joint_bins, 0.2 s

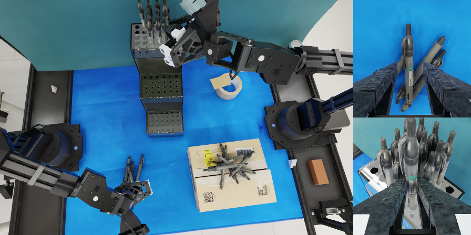R joints -7 -4 -4 -57 49 61, 191 2 404, 70 62 -35, 66 -75 0, 8. L joints -33 9 27 0 54 43, -188 177 61, 0 1 -100, -25 97 0, 26. Camera -146 18 779, 29 -3 -96, -11 -99 0

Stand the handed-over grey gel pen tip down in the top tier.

128 128 128 128 128 128 0 128 128 127 128 129 129 125
